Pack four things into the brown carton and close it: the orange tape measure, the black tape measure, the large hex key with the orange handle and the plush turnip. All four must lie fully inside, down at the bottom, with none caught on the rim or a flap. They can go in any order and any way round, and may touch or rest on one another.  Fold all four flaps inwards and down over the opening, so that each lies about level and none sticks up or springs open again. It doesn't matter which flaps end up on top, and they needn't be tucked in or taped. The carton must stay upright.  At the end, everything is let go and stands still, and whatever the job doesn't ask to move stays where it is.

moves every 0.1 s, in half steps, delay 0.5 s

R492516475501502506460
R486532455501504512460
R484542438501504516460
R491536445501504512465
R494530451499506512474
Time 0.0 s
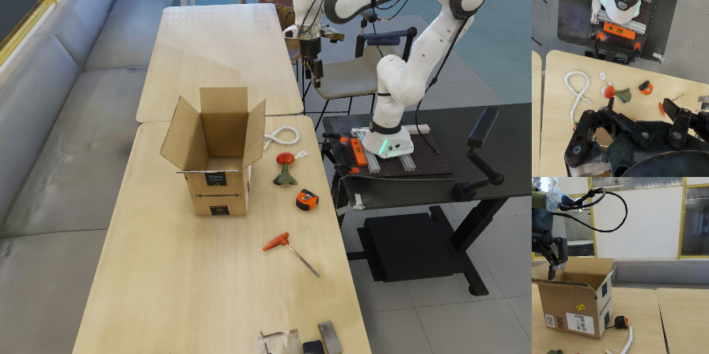C548 R546672521515598486526482405088e655598542

R494524457499506512483
R494520461499506512492
R497518464499506510500
R499514468499506510500
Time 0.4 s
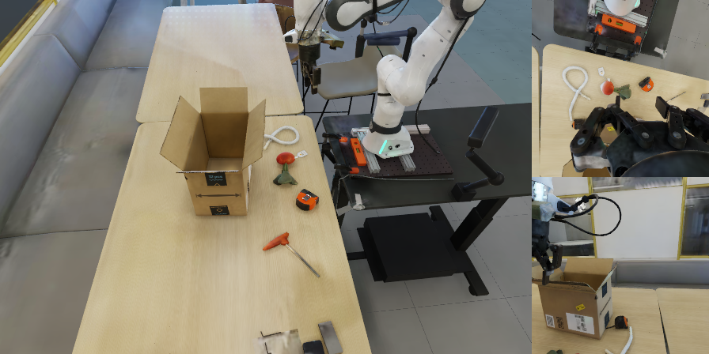C548 R544676517511599487527484405063e655598541

R499510470497506508500
R500508474497504508500
R500508474497504508500
R500508476497504508500
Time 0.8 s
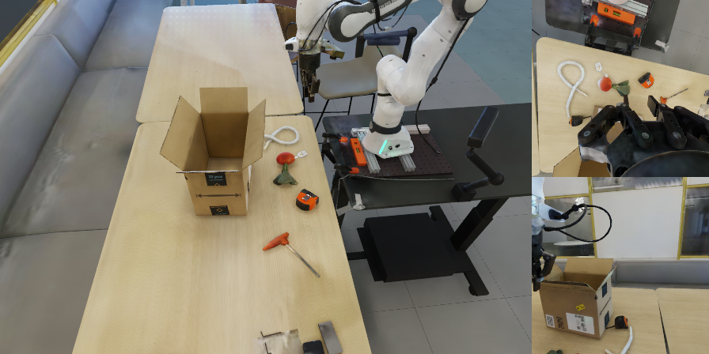C548 R543680511506599487526486404041e655598541

R502506476497504506500
R504504482497504506500
R503500486
R503498488
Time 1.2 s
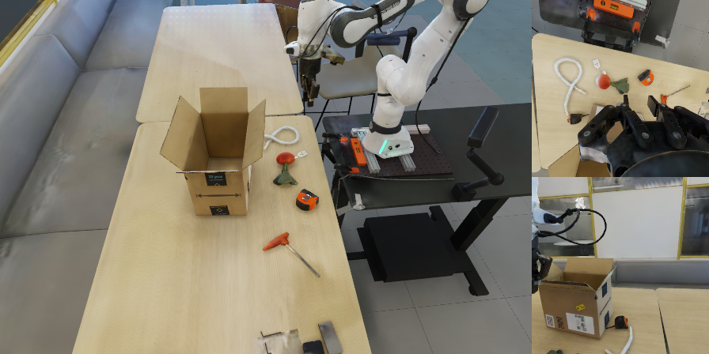C548 R542683508504599487525487404041e655598541

R505496490
R505496490
R505496490
R505498490
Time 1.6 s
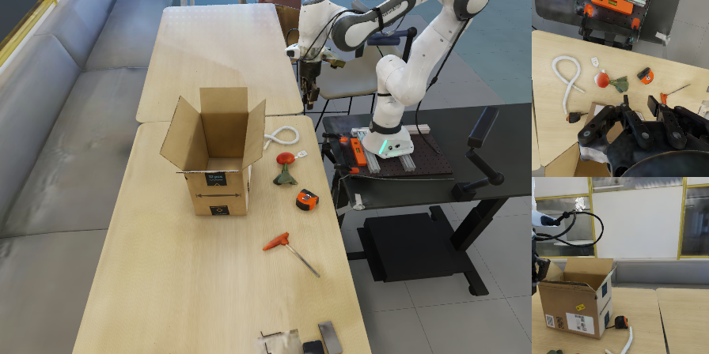C548 R541684506502599487525487404041e655598541

R505498494
R502500496
hold
hold
hold
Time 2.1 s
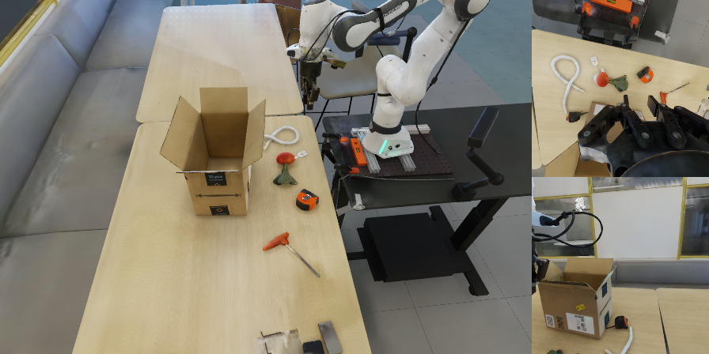C548 R541684505501599487525487404041e656598541

hold
R492518477502506496500
R486536455503512492500
R483548440505516488500
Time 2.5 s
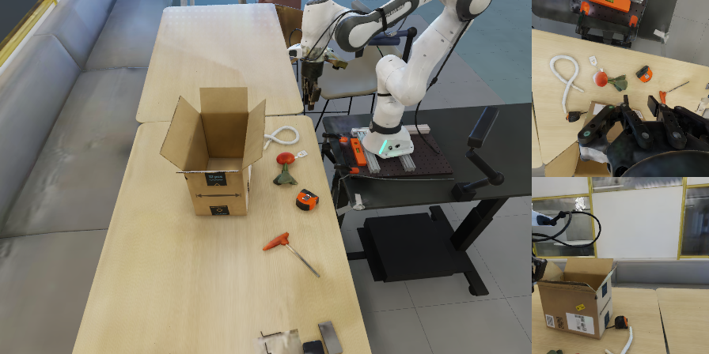C548 R542684505500599486524487404041e657598541

R478560430505518486500
R475564427505520486500
R470558429503520486500
R469556427503520486500
R469554425503520488500
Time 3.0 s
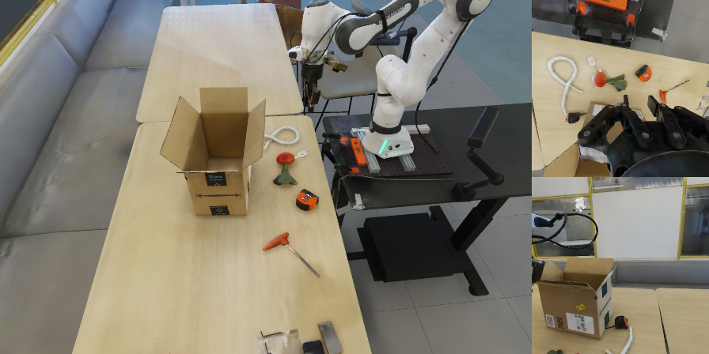C548 R542685502500599486520487403041e656598540

R469552427505520488500
R471556423505520488500
R471558419505522488500
R471556423503522490500
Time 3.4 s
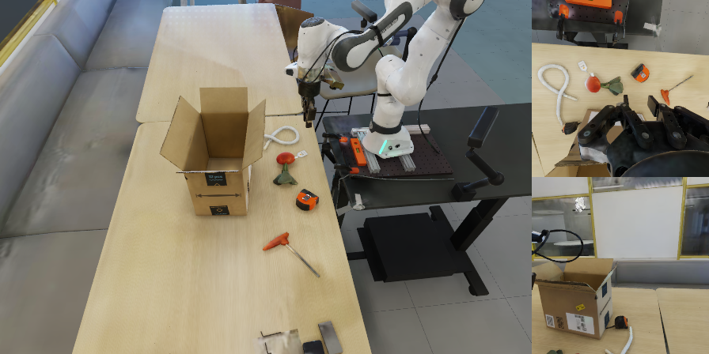C548 R541695492503599489510488401041e647595537

R471558423503522490500
R471560423505522490500
R473556427505520490500
R471558425507520493500
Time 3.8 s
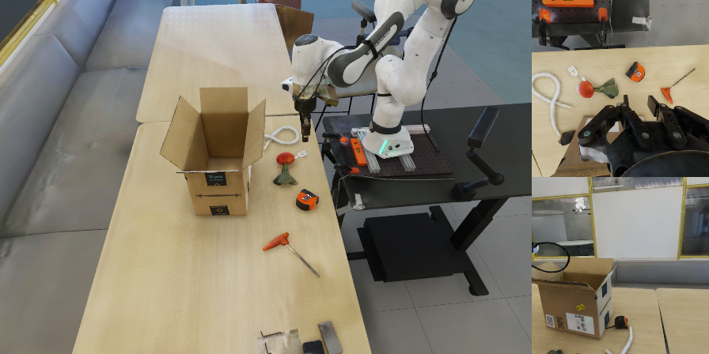C548 R538702481506599490499490400041e636594533

R469562425507522493500
R470560429509520495500
R471562425509522495500
R471564425508522497500
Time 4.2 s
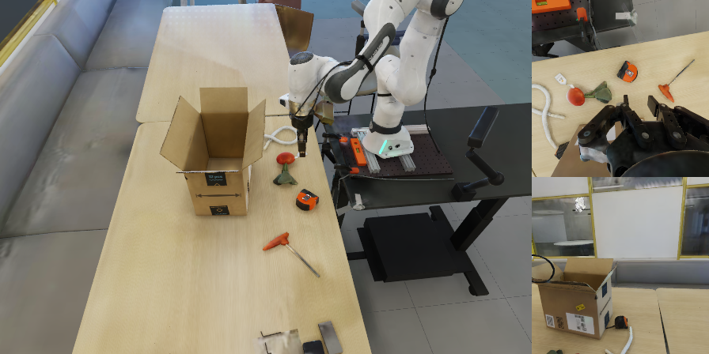C548 R536710470508599490487491401041e625594528

R473562427506522497500
R473564425506522497500
R473566425508524497500
R473564427508522499500
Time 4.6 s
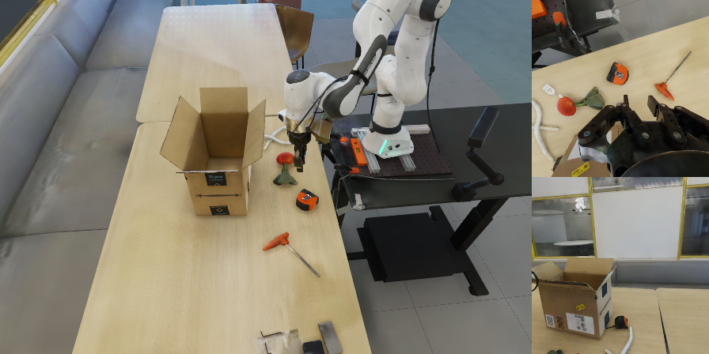C548 R535718459510599491475494403041e614596524

R473566425508522499500
R473570425508524501500
R472568431508524501500
R470570431510524501500
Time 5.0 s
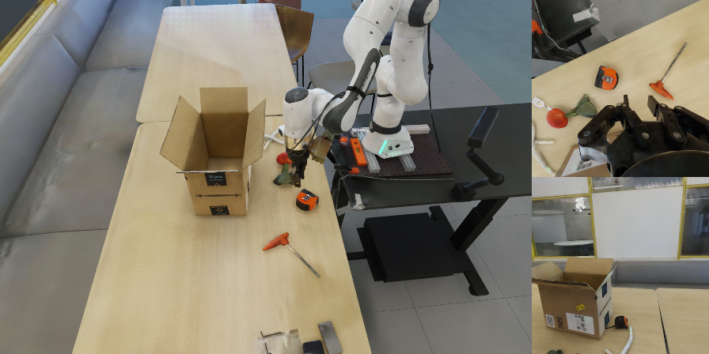C548 R533726448509599492463496407041e604600519

R470572429510524503500
R468570433510524503500
R468572431512524505500
R468572433512524505500
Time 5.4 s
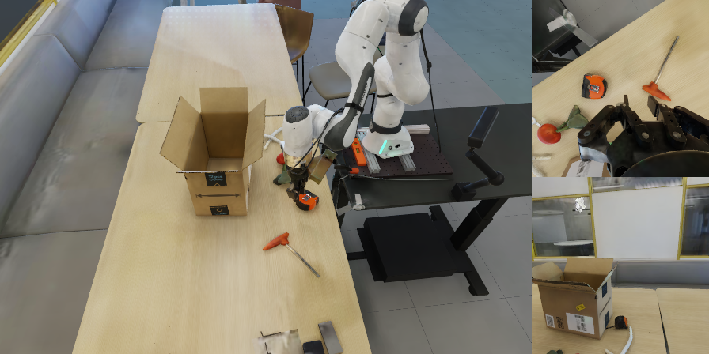C548 R533734437508599493452498412041e596605513

R467568439511522507500
R470556455510516505500
R469550465508514505500
R470544473508512505500
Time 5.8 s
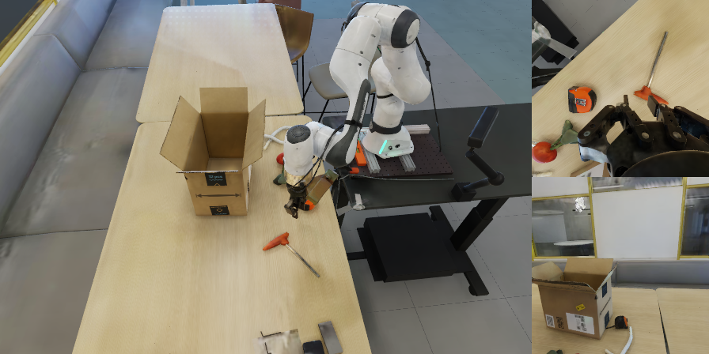C548 R532742426507600495441500419041e590611505

R470538477507512507500
R472536481507510507500
R475534484508506505500
R475532488508506505500
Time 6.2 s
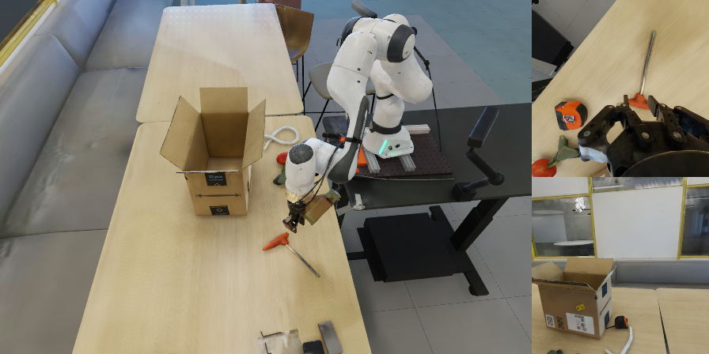C548 R532749416505600497433501426041e586618498

R475530492508504505500
R476530494508504505500
R476530494508504505500
R478526498508504505500
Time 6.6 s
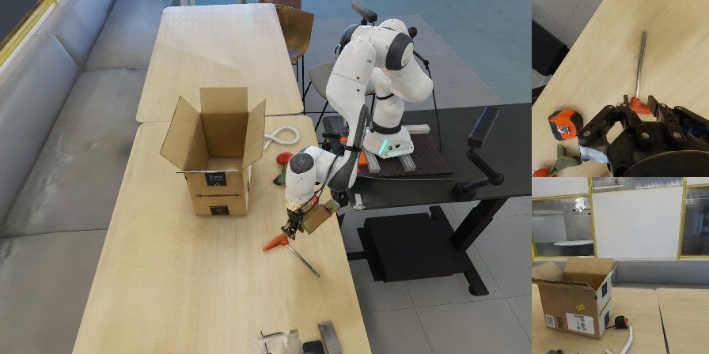C548 R531753411503600497428500431041e585622494

R478522502508502505500
R479518506508500503500
R479516510508498503500
R479516512508498503500
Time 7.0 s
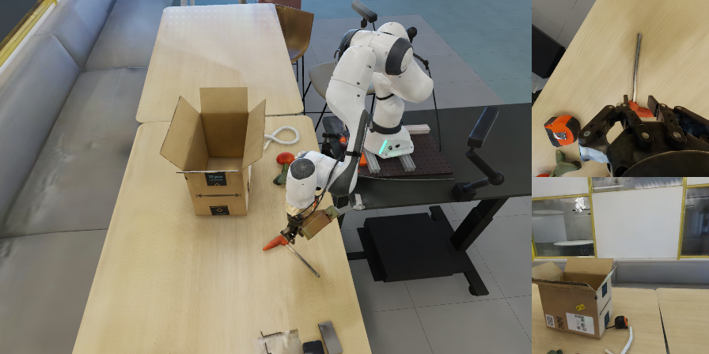C548 R530755408502600497426500433041e585624491

R481516512508498503500
R485516511506498501500
R491510507
R496504504
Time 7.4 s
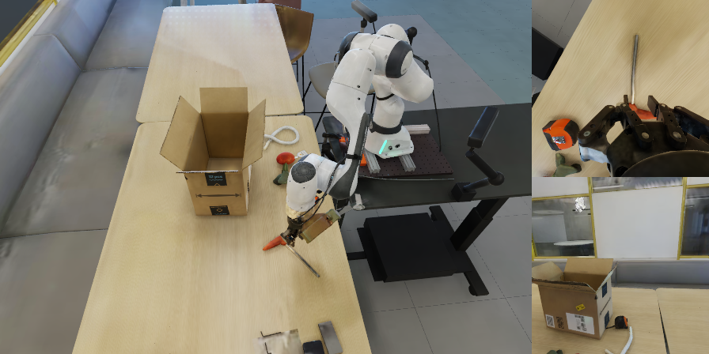C548 R530756407501600498425500434041e585625490

hold
R502496502
R502496502
R504498502
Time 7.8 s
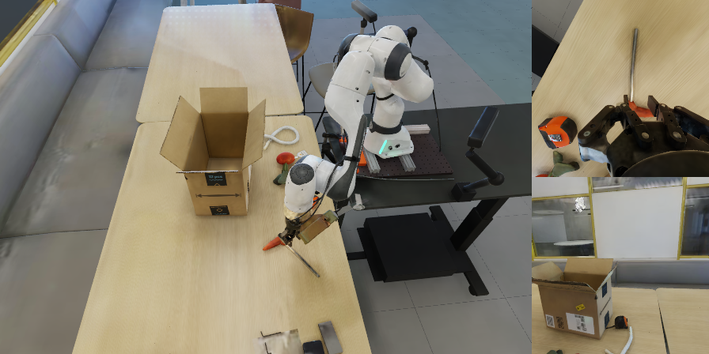C548 R528758408500600500425500434041e584626489

R502498502
R502498502
R502498502
R502498502
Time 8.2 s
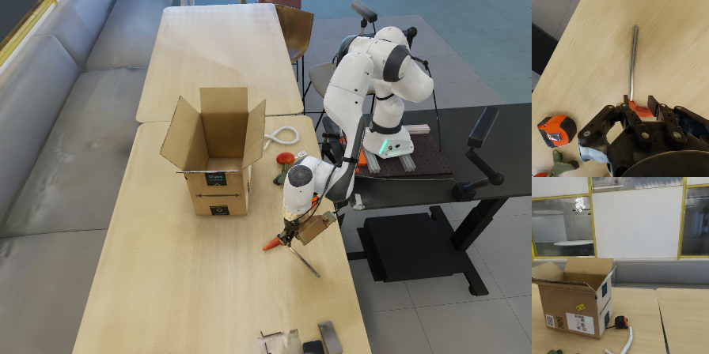C548 R527758408501600501425501434041e583628488

R502498502
R502498502
R500522500
R496544500
R496570498
R494592495
R493590489
R491580487
R489554485
R488530483
R488514483495500506500
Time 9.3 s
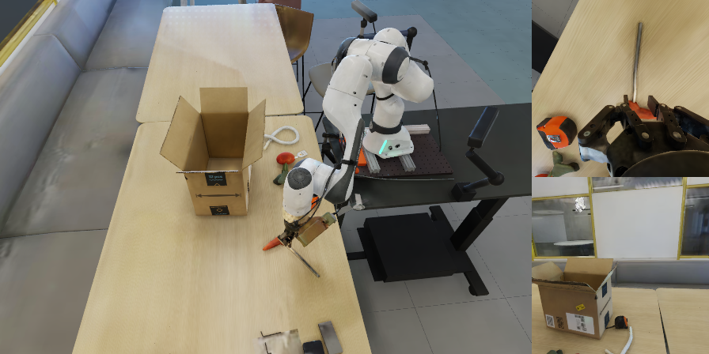C548 R528763410502600502425503433041e583629488

R488506483495500506500
R489506485
R491508487
R493508491498502502460
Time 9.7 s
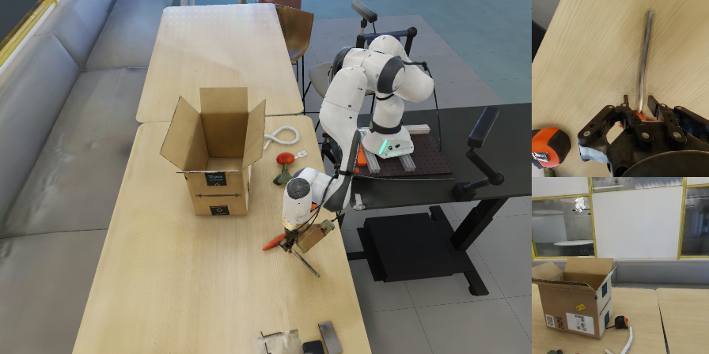C548 R529773410503600503425504433041e581635485

R495508493500502502460
R496506496500502500460
R498504496500502500470
R500502498500502500479
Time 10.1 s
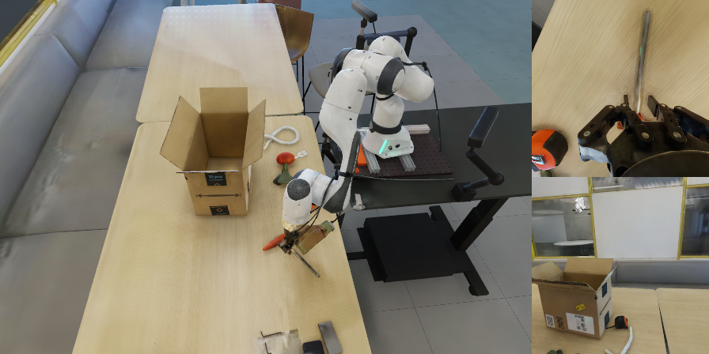C548 R528773409501600502426502433041e580636484

R500500500500502500488
R500498500500502500491
R502498500500500500491
R502498500500500500491
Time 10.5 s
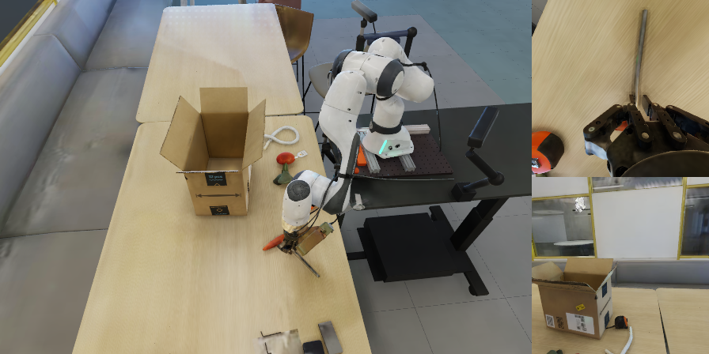C548 R527774408501600501426501433017e580637484

R502498502
R502498502
hold
hold
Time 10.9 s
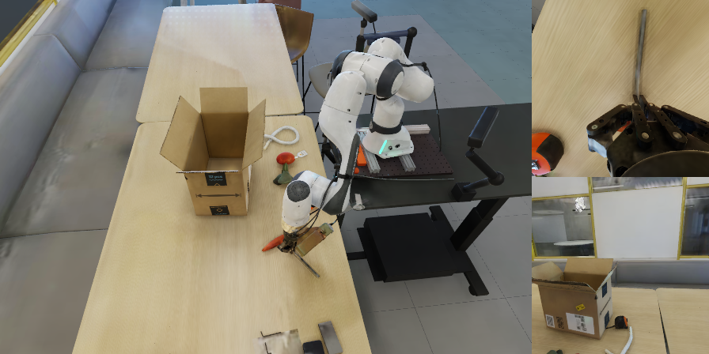C548 R527774408500600501425501434009e580637484

R500484502
R500468502
R500434502
R500402504
R501362512504502500491
R506334523506504501491
R509318533508506501491
R517364536506506499491
R518366542508508499491
R514368547508510499491
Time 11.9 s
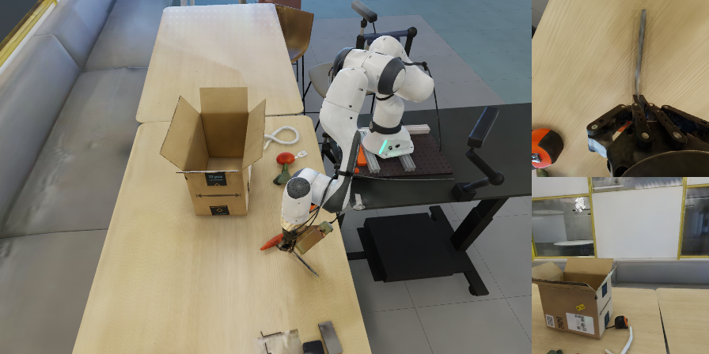C548 R525768406499600500425499434009e582634485

R507354551508512501491
R503338555508512501491
R503328556508514503491
R499328560506514503491
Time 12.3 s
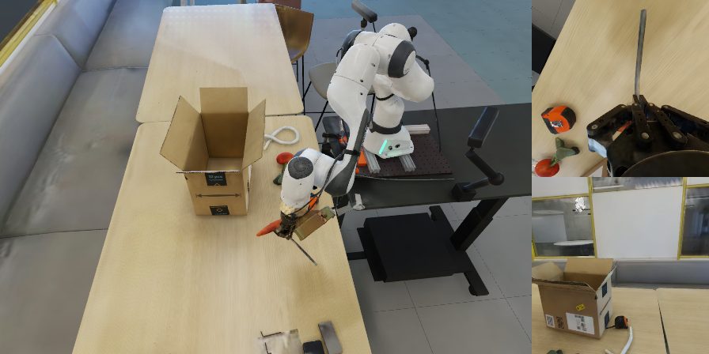C548 R523746407496600502424498435009e587623490

R494332562506514503491
R486338567506514501491
R477346572504514500491
R463362579502516498491
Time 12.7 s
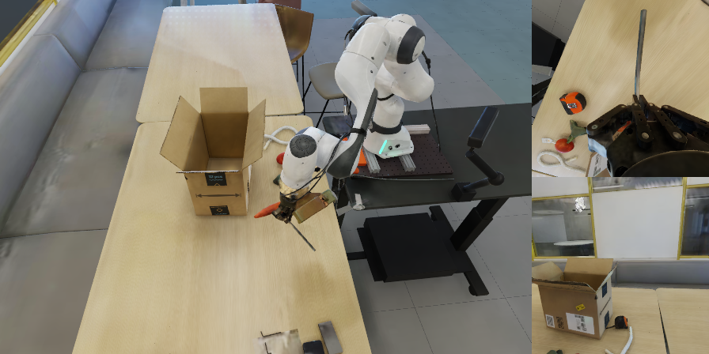C548 R521726412493600505421498439009e593615496

R450378588498516496491
R446410587497514492491
R446438583495512488491
R453458574493508485491
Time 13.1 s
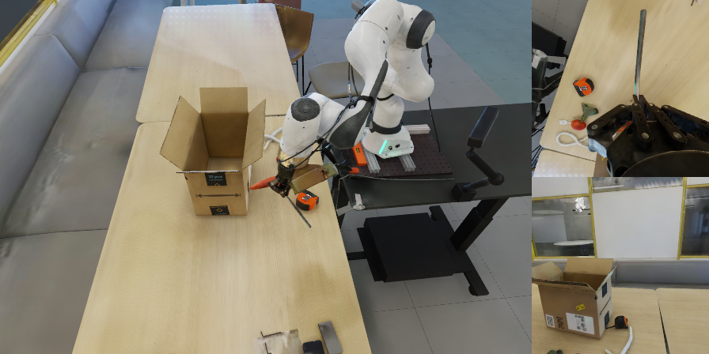C548 R517702420490599508417496445009e599607503

R456476568491506485491
R456486568491506485491
R456492566490506483491
R454502566490506483491
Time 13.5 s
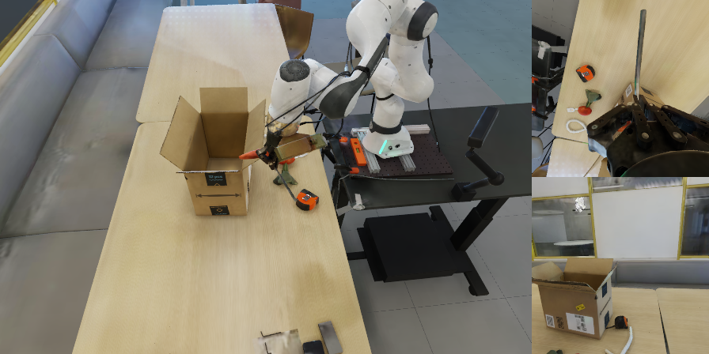C548 R508684432489599509412494453009e601604509

R452510566488506483491
R452516562488504483491
R452526560488504483491
R455532558488504483491
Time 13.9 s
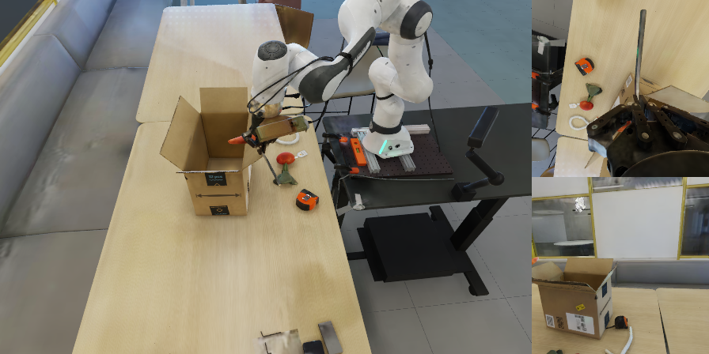C548 R499681443492599507409496460009e599603512

R459532552489504485491
R473524536491502487491
R478520526491500489491
R482518518491498489491
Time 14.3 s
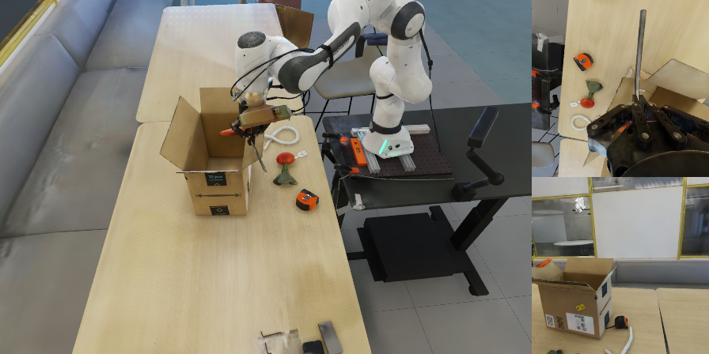C548 R491683455497600503406499465009e596604514

R484516517491498491491
R486514517491498491491
R489512513491498491491
R489510509491498493491
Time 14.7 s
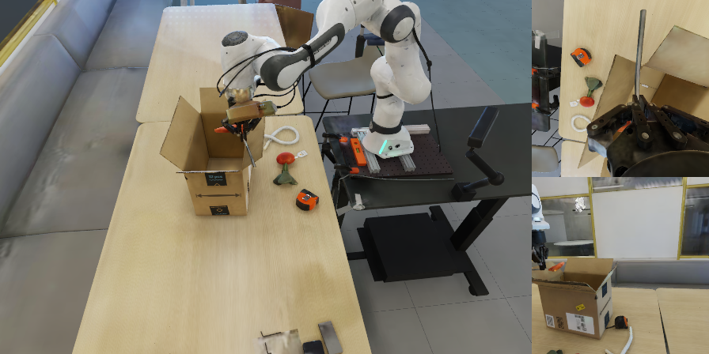C548 R484688464502600501405502470009e591606515

R489508507491498493491
R491506505491498493491
R489506505491498493491
R490506503490496495491
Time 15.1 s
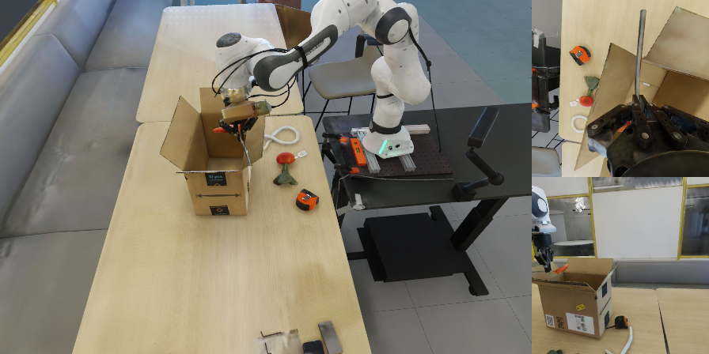C548 R482691468504600499404504472009e589608515

R494502499492496495491
R496500496492496495491
R497496494492496495491
R499496492492496495491
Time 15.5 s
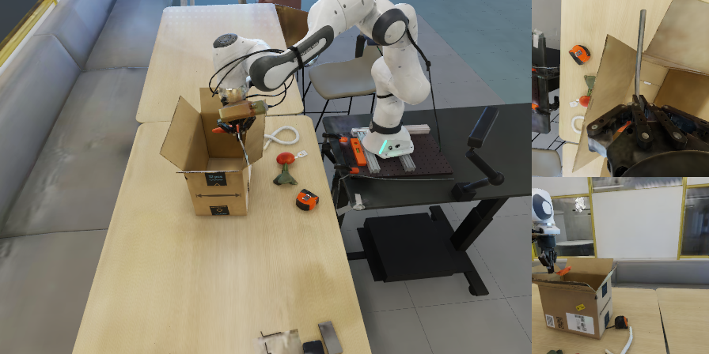C548 R480693471506600498404505473009e587608516

R499496494492496495491
R501496494492496495491
R500496496494496495491
R502496498496496498491
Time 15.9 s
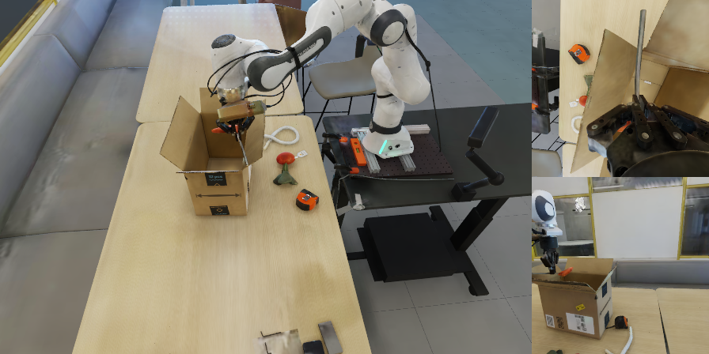C548 R479694472506600498404505474009e586609516

R502498498
R504498496
R504500498
hold
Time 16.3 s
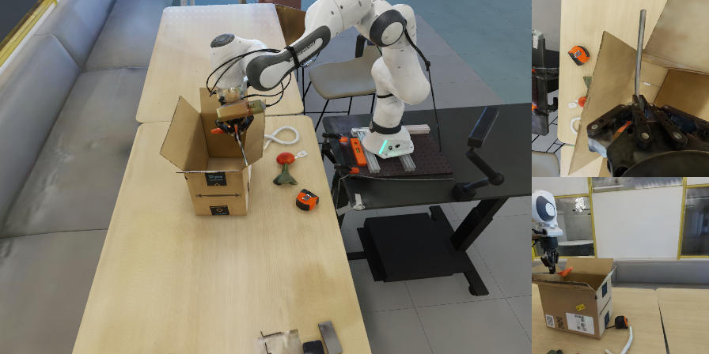C548 R479694471507600496404505473009e586609516

hold
hold
hold
hold
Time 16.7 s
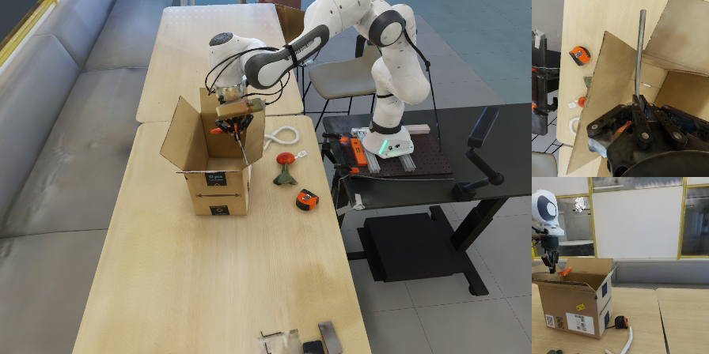C548 R479694471508600495404506471009e586609516

hold
R488518521498504498491
R476538540498508496491
R465554555497510494491
R458568558497510494491
R455574556496510496491
R451574550496510498491
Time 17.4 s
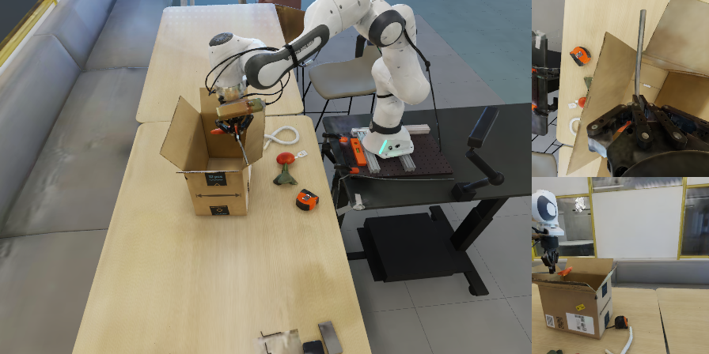C548 R479694471508600495404506471009e585610516

R452576544498510498491
R454580540500512500491
R454580538502512500491
R459586534502512500491
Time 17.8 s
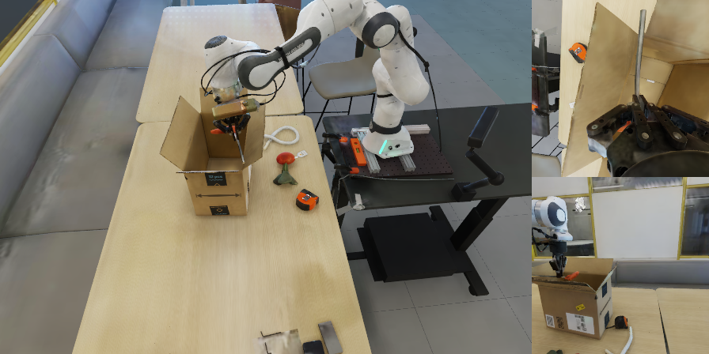C548 R476701479512599493403510476009e582612518

R461588533504512500491
R461588531504512500491
R463590531506512503491
R463592529506512503491
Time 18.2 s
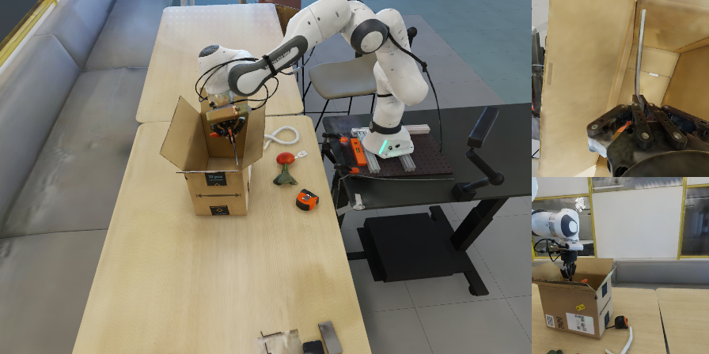C548 R472712487515599492403513481009e576617519

R465590529508514503491
R467592527508514503491
R467594527508514503491
R470592525508514505491
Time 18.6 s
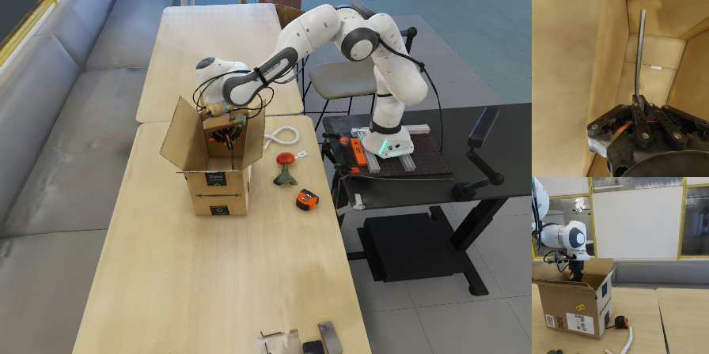C548 R469725492517598492402516486009e570623519

R470594523510514505491
R470594523510514505491
R472588520510514505491
R472566516508512505491
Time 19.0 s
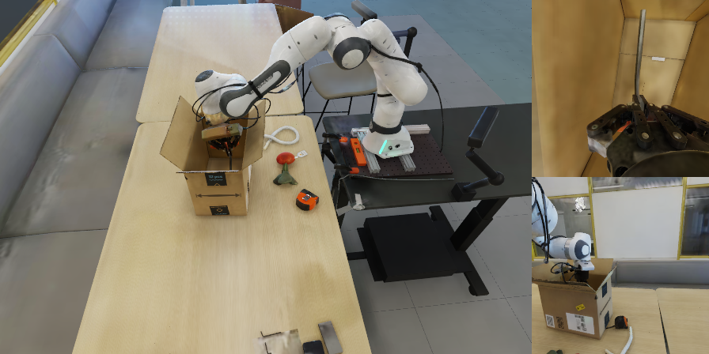C548 R466738497518598494402517491009e565629518

R475556514507510507491
R475546510507510507491
R477540510507508507491
R479536508507508507491
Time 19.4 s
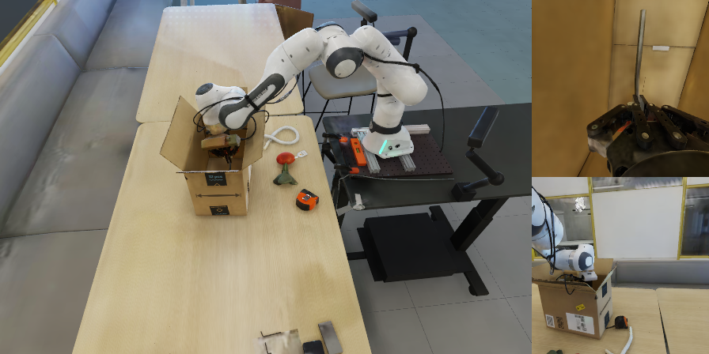C548 R464752500518598496402518496009e561636517

R479530508507506507491
R481526506507506507491
R481520506505506507491
R482520504505506507491
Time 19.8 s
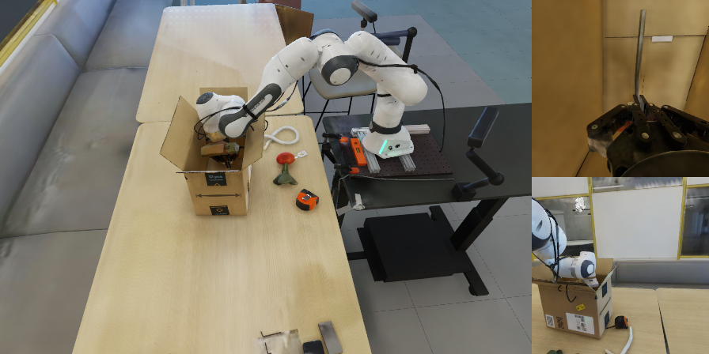C548 R463761502518598498402518500009e558642517

R483520507505504507491
R483522507505504507491
R484516505505504507491
R484510505503504506491
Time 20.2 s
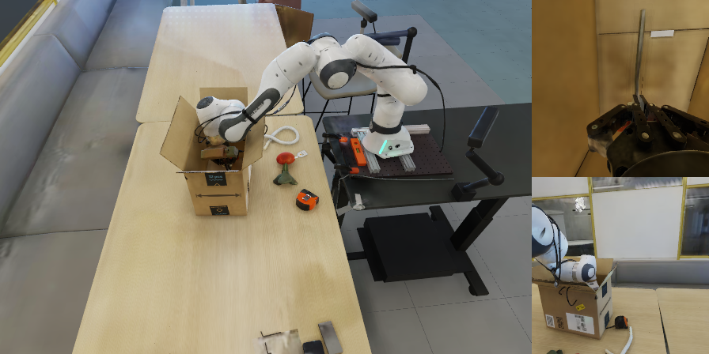C548 R463766503518598498402518502009e557645516

R486506503503502506491
R486502503504502504491
R486502503504502504521
R488502503504502504521
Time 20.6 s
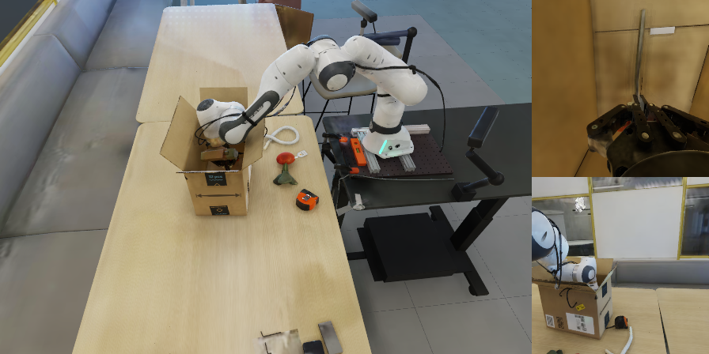C548 R462768503517598499402517503009e556646516

R490502503504502504521
R494504501504502502513
R498506500504502502505
R500506498
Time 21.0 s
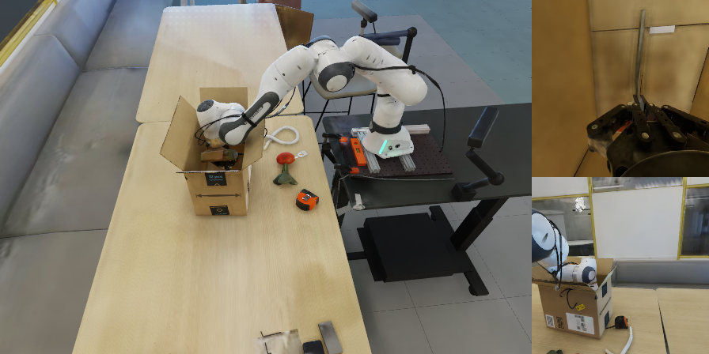C548 R462769503517599499401517503009e556647516

hold
hold
hold
R502498502
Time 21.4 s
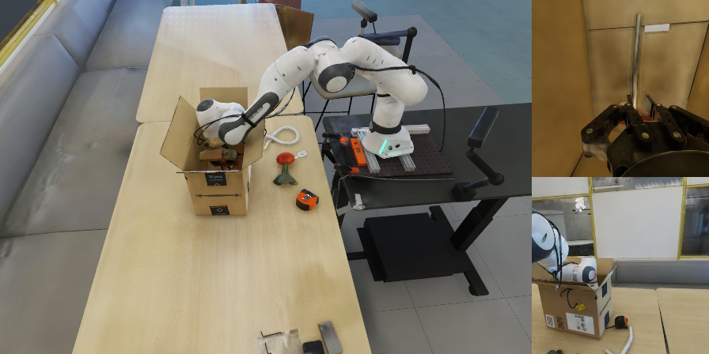C548 R460769504515599500401515504030e556648516

hold
hold
hold
hold
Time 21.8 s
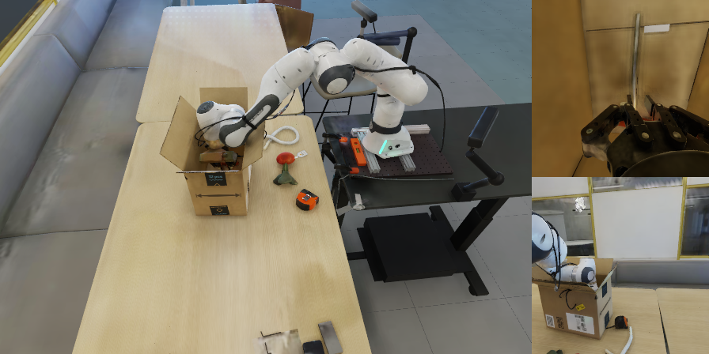C548 R460769503515599501401515505030e556648515

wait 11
R498450502498498502500
R494402501
R497360510494496503500
R510334519490494501500
R523328532488492499500
R528332541484492497500
R528340545482492496500
